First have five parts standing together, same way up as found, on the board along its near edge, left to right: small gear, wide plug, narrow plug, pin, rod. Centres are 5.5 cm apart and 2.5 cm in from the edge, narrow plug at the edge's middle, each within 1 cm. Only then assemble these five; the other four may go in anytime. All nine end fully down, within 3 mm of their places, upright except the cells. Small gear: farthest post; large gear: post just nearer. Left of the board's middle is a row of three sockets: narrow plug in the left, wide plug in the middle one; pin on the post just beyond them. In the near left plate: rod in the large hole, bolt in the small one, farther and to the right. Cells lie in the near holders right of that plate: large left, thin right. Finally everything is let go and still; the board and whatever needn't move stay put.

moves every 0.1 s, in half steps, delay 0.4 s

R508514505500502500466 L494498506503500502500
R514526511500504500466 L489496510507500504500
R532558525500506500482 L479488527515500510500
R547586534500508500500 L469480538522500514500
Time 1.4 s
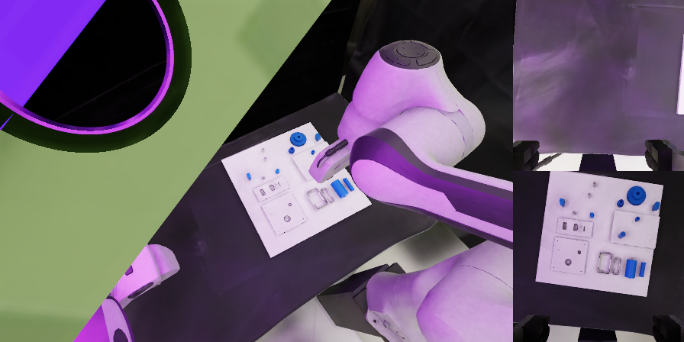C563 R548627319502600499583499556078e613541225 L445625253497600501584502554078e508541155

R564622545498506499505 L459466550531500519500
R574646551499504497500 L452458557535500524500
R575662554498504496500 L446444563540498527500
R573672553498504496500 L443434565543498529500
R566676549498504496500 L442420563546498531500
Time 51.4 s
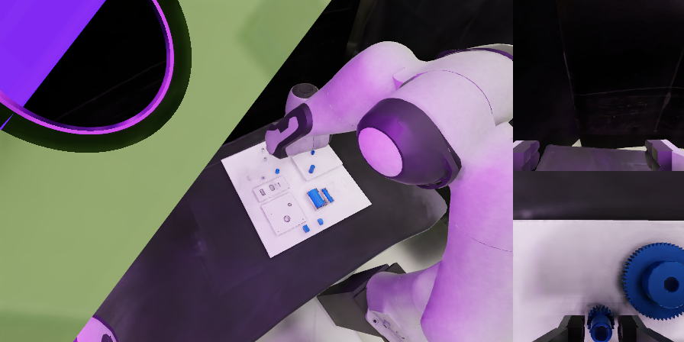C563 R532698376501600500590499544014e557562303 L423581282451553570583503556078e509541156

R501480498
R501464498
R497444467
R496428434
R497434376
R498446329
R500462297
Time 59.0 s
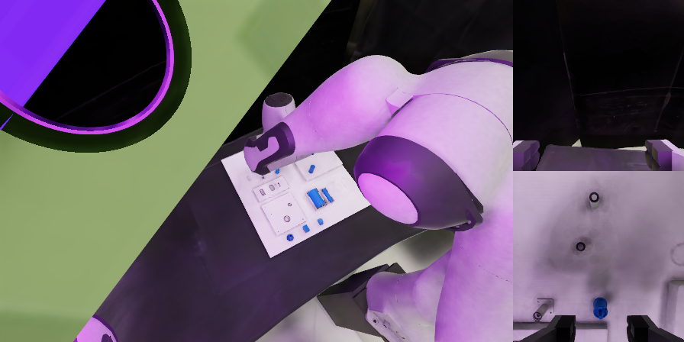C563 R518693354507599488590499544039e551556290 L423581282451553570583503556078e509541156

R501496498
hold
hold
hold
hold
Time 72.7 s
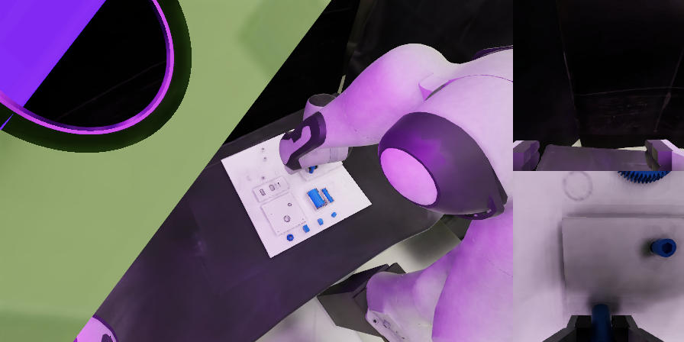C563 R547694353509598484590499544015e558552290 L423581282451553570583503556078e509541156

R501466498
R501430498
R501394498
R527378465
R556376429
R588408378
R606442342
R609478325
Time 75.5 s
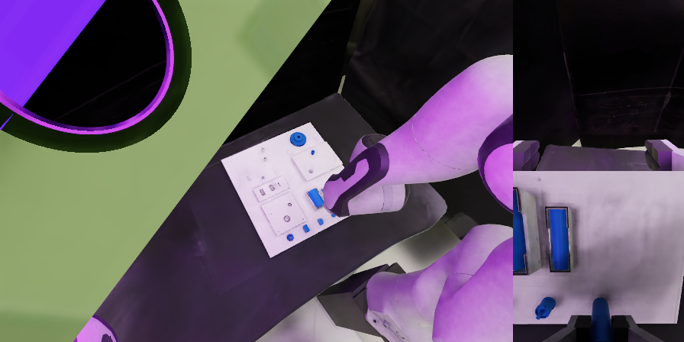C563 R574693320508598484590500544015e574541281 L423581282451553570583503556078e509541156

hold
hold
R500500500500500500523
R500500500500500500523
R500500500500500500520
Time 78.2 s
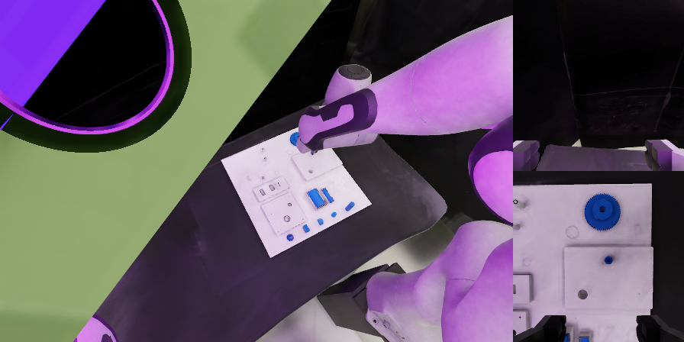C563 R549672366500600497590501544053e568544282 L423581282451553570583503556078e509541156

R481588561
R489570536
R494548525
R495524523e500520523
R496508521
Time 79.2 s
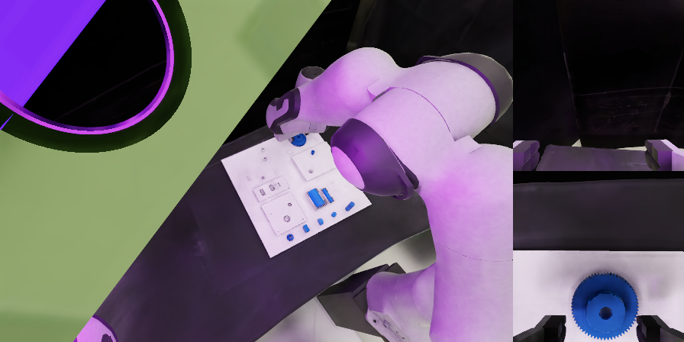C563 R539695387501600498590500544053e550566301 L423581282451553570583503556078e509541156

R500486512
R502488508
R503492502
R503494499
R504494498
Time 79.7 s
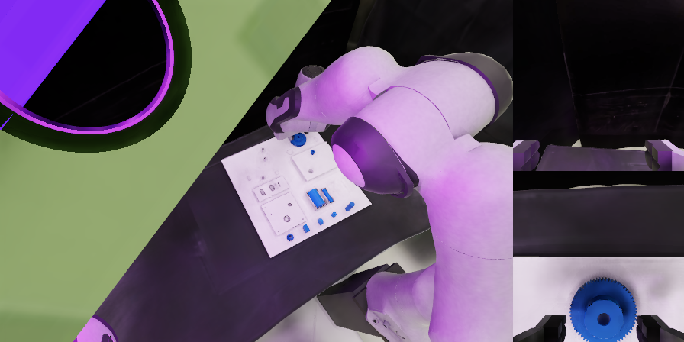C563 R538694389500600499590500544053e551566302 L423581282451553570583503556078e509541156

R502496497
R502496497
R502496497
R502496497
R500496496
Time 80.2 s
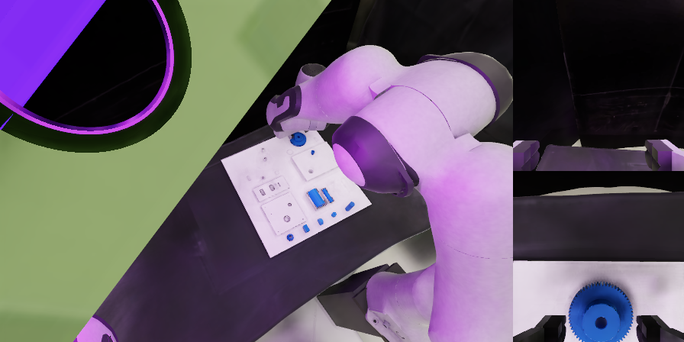C563 R538694389501600499589500545053e551566302 L423581282451553570583503556078e509541156

R500496496
R500498496
R500498496
R501500494
R501500494
R501514491
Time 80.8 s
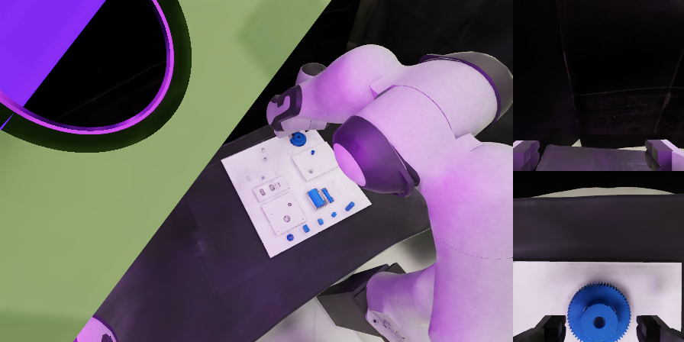C563 R539693390501600500589499545053e551566302 L423581282451553570583503556078e509541156

R501526491
R500530493
R497534498
R495530504
R496526507
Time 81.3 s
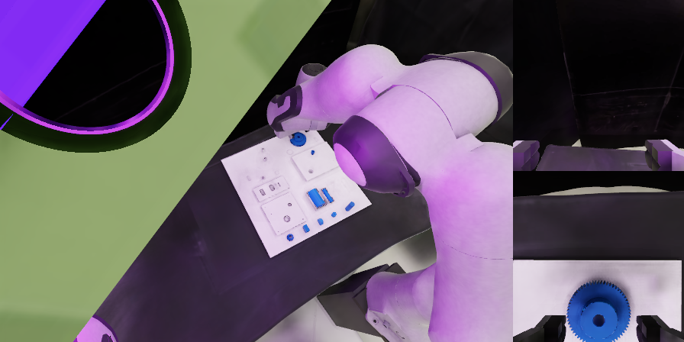C563 R539694389501600499590499544053e551566302 L423581282451553570583503556078e509541156

R496522510
R495520511
R495518511
R495518511
R495518511
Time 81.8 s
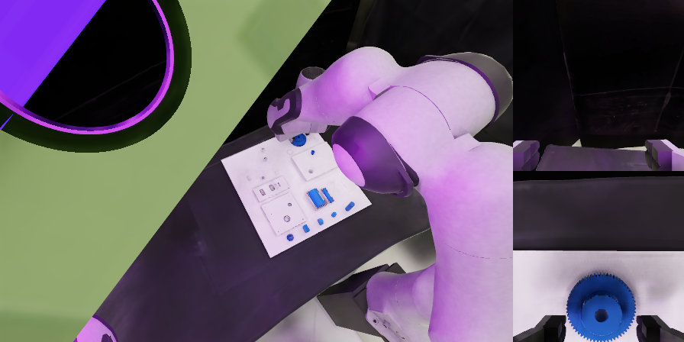C563 R540695387502600497590499544053e551567302 L423581282451553570583503556078e509541156

R495514508
R495508508
R495502508
R496498507
R497498505
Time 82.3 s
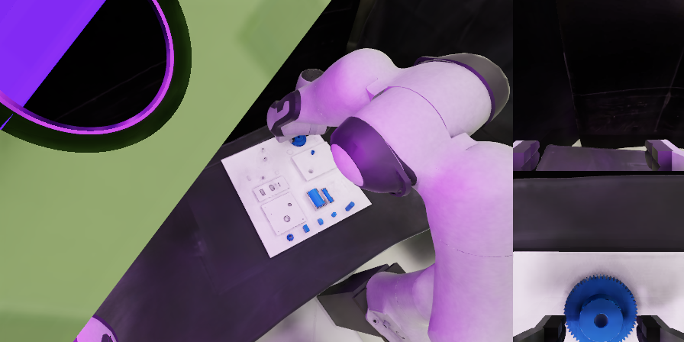C563 R540697387502600499590499544053e550567303 L423581282451553570583503556078e509541156

hold
hold
hold
hold
hold
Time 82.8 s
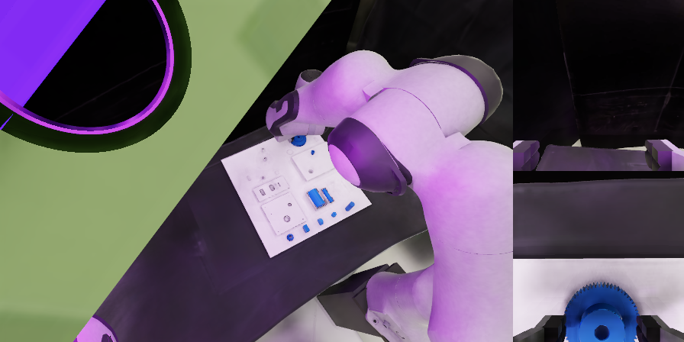C563 R539698389501600500590499544053e550569304 L423581282451553570583503556078e509541156

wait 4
R501498498500500500470
R501498498500500500470
R501498498500500500485
R501498498500500500492
R501498498500500500492
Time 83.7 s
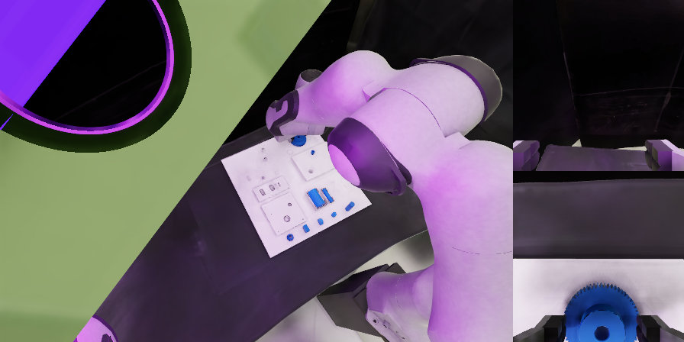C563 R539698389501600499590499544039e550569304 L423581282451553570583503556078e509541156

R501498498500500500492
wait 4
R501482498
R499464497
R475438480
R451416462
R414424427
R387440398
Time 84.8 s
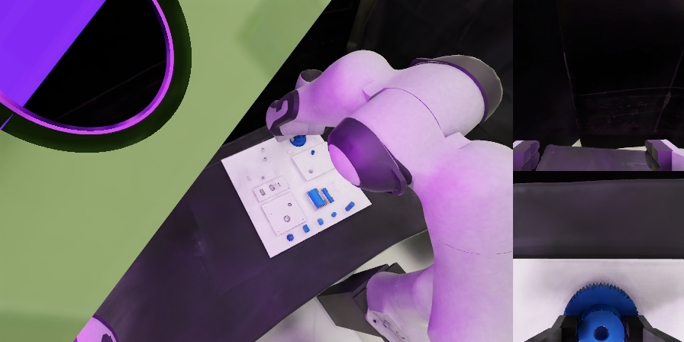C563 R539697389501600499590500544033e550567302 L423581282451553570583503556078e509541156

R387464387
R398482387501502494490
R427494409503504492490
R449498430504504493490
R469504455504504493490
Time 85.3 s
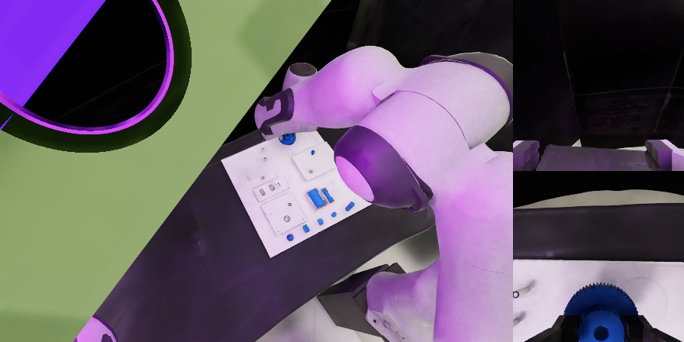C563 R521687379498600499589503546033e548562295 L423581282451553570583503556078e509541156

R483508471506504494490
R492514486506504494490
R497522498506504494490
R498526503506504494490e494512513
R497528508508504495490e493516515
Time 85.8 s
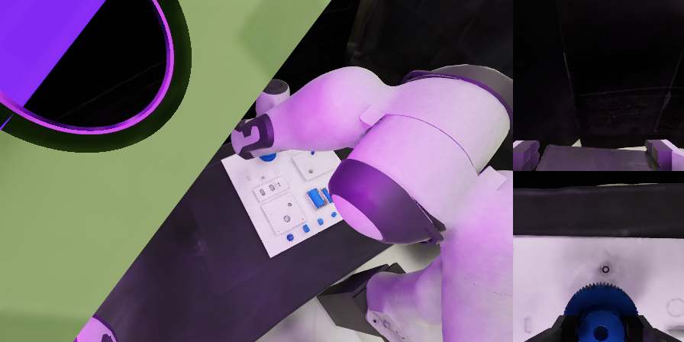C563 R508688366499600497589502546033e544560287 L423581282451553570583503556078e509541156

R496526510507504497490
R497524512505504496490
R497518512505504496490
R496514514505504496490
R494514513507504497490
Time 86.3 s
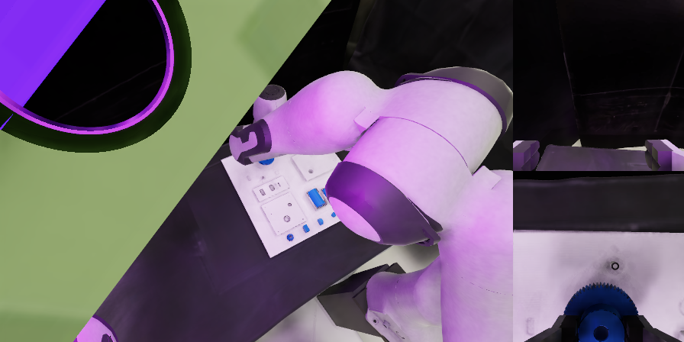C563 R507691365499600497589502546033e543561287 L423581282451553570583503556078e509541156

R493514512507504497490
R494512510507504497490
R494510510505504496490
R494510510505504496490
R495508511505504496490
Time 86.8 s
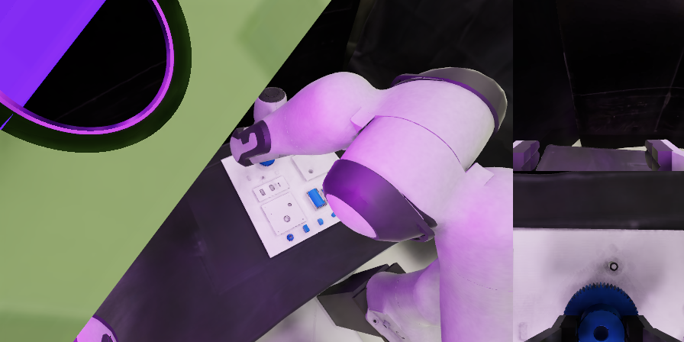C563 R508693365499600497589502546033e543562289 L423581282451553570583503556078e509541156

R495508511505504496490
R495508511505502496490
R497508508
R500508504
R501504503
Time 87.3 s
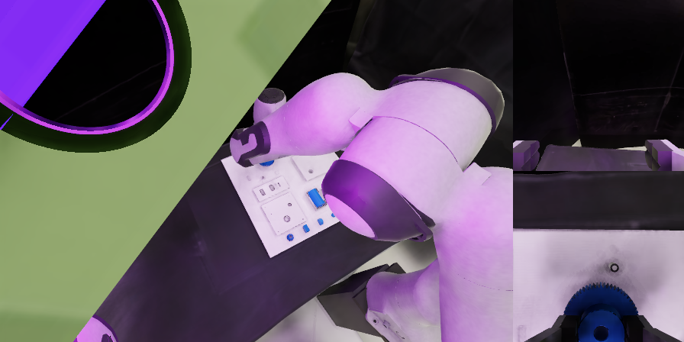C563 R507693365500600498589501545033e542563289 L423581282451553570583503556078e509541156

hold
R500494500
R500492500
R500492500
R500492500
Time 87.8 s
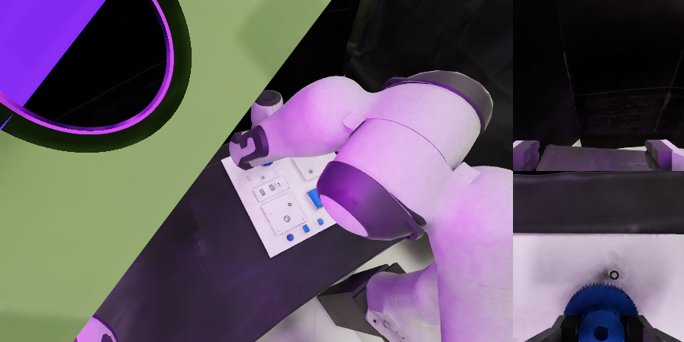C563 R507695366502600500590498544033e542564290 L423581282451553570583503556078e509541156

R500492500
R500492500
R500492500
R500502500
R500510500
R500516500
R500522500
R500522500
R500520500
R500520500
R500518500
R500500500500500500514
R500476500500500500513
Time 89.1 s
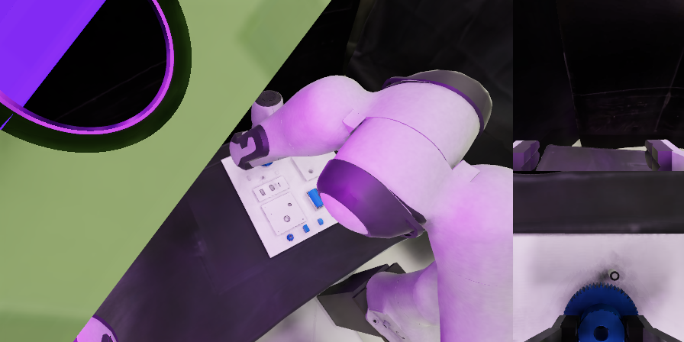C563 R507696366501600499590499544033e542565290 L423581282451553570583503556078e509541156

R502438485499500502511
R508404468
R526400410
R543408352
R556438304494500499496
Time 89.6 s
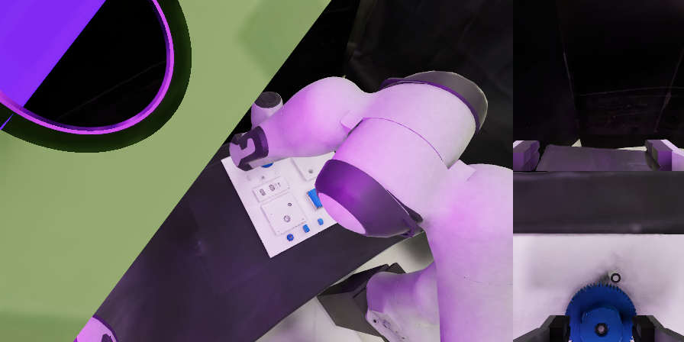C563 R507696367501600501590499544046e543563289 L423581282451553570583503556078e509541156

R566460282
R571476278
R576482281
R578486285
R577488286
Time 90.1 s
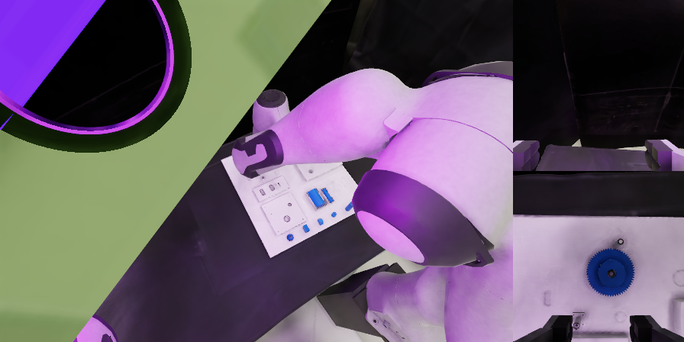C563 R509684350501600501589499545037e550552279 L423581282451553570583503556078e509541156

R573496300495502504500
R567506313495502504500
R556524358495502504500
R546540397
R535546437
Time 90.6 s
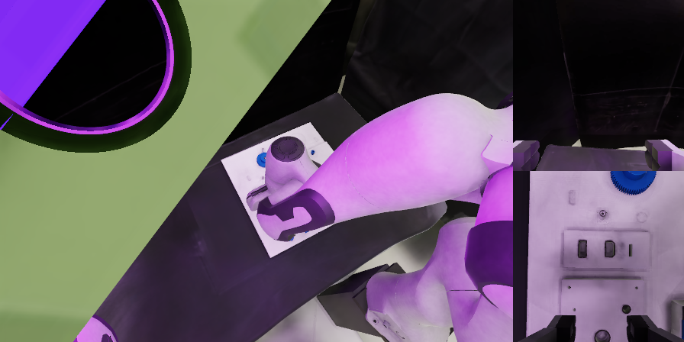C563 R518683315502600502589497545038e561542267 L423581282451553570583503556078e509541156

R530548467
R528544489
R525538497499498494500
R519528500
R514520500
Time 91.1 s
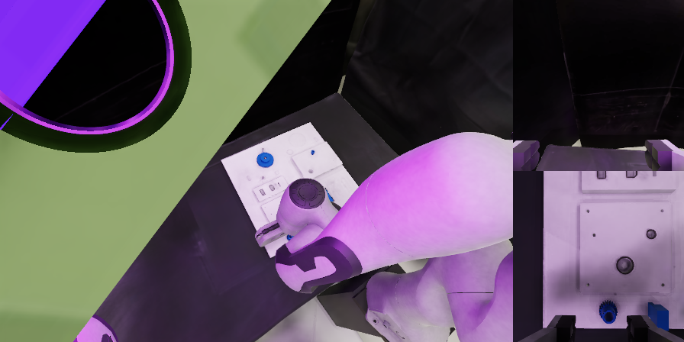C563 R522688297498600501590501544038e564540263 L423581282451553570583503556078e509541156

R511514497
R512510496
R512508496
R515508495
R512508496
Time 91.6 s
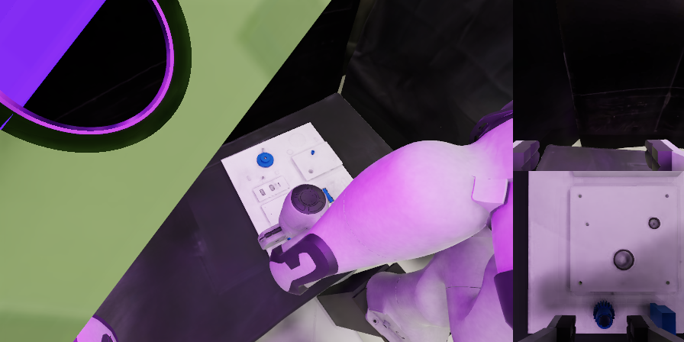C563 R524692297499600501590500544038e559542265 L423581282451553570583503556078e509541156

R510506495
R507502497
R504500498
hold
hold
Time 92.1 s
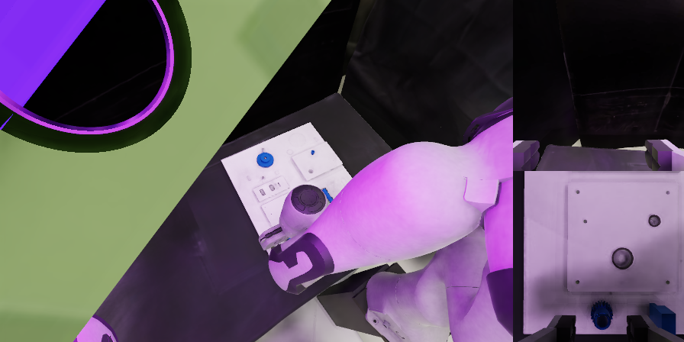C563 R525693297500600500590500545038e558543265 L423581282451553570583503556078e509541156

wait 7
R501510498
R499522497
R501528498
R502534501
R499528506
R493522507
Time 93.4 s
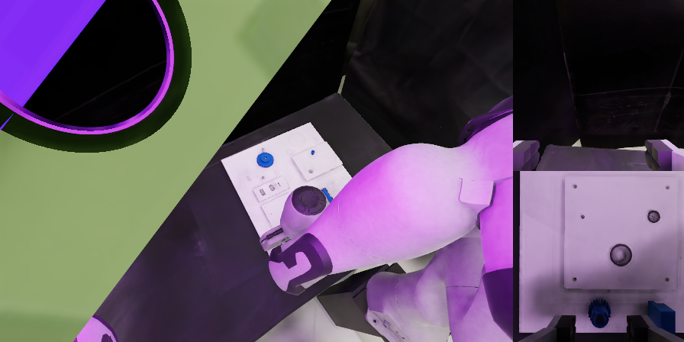C563 R526693296500600500590500544038e557544266 L423581282451553570583503556078e509541156

R489516507
R487512506
R487510506
R489510507
R490508508
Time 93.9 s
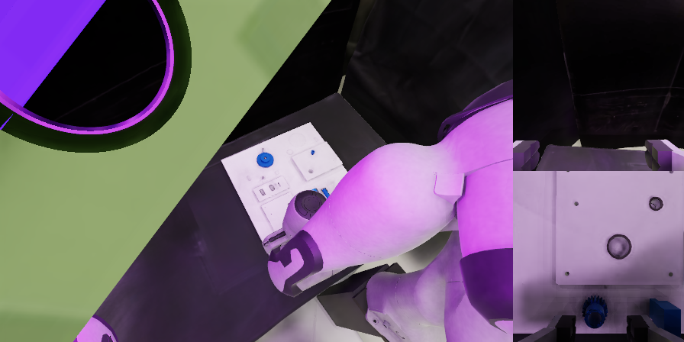C563 R527696295501600500589499545038e555545268 L423581282451553570583503556078e509541156

R494508506
R496506502
hold
hold
hold
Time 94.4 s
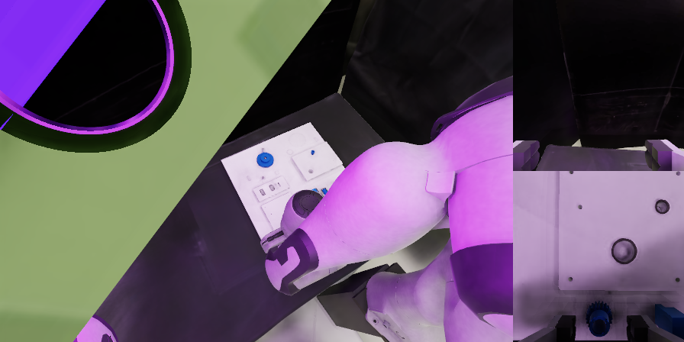C563 R526697296501600500589499545038e554546269 L423581282451553570583503556078e509541156

R500496500
R500496500
R500496500
R501496498
R501496498
R501496498
R501496498
R501496498500500500470
R501496498500500500470
R501496498500500500483
R501496498500500500495
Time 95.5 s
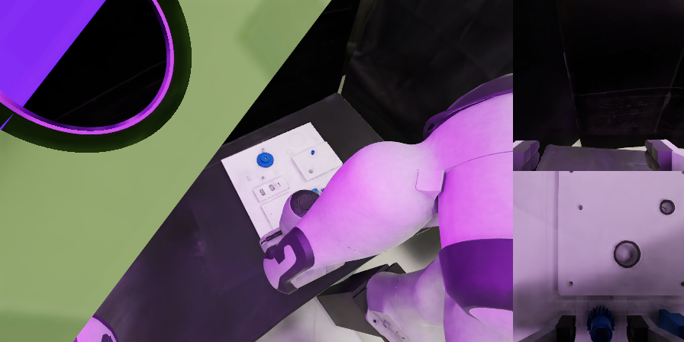C563 R526698296501600500589499545038e553547270 L423581282451553570583503556078e509541156

R501496498500500500495
R501496498500500500495
hold
R504498498
R504500498
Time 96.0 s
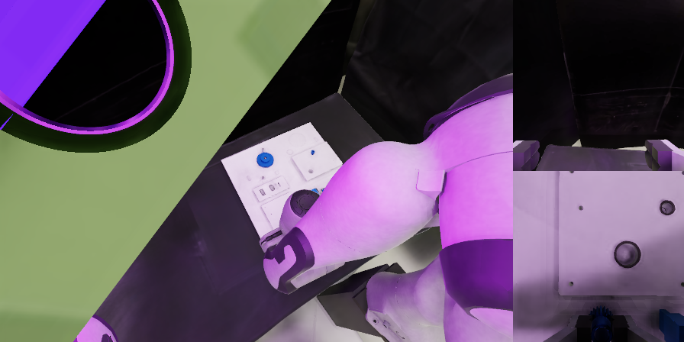C563 R525698296501600500589499545014e553547270 L423581282451553570583503556078e509541156

R504500498
hold
hold
hold
hold
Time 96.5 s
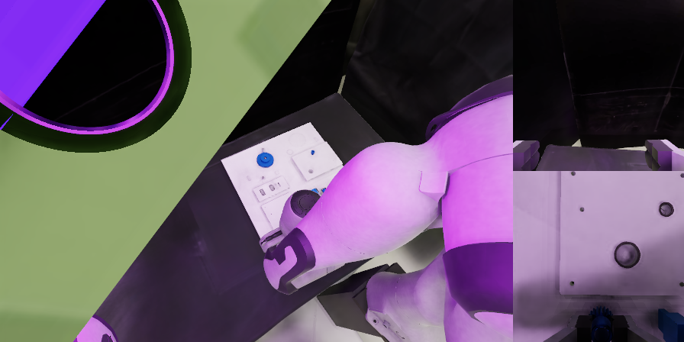C563 R526698296501600500589499545014e554546269 L423581282451553570583503556078e509541156

R499484502
R499466502
R490444531
R481426557499502502490
R471434600
R464450633
R455472663500504500490
R450492681
